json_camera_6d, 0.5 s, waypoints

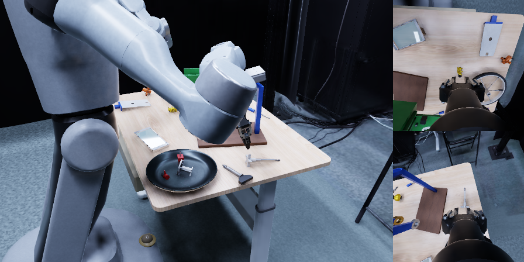R 153 39 1051, 26 74 61, 22 57 -79, 30. L -91 -132 1378, 23 75 62, -37 -52 77, 34. Camera 628, -1 -87 -49
{"right": {"position": [0.153, 0.039, 1.051], "rotation": [0.940, -0.340, 0.013, 0.218, 0.575, -0.789], "gripper": 0.030}, "left": {"position": [-0.091, -0.132, 1.378], "rotation": [-0.899, 0.407, -0.162, -0.374, -0.518, 0.769], "gripper": 0.034}}

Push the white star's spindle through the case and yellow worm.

{"right": {"position": [0.164, 0.052, 1.048], "rotation": [0.931, -0.362, 0.044, 0.223, 0.472, -0.853], "gripper": 0.031}, "left": {"position": [-0.090, -0.132, 1.378], "rotation": [-0.899, 0.407, -0.162, -0.373, -0.518, 0.769], "gripper": 0.034}}
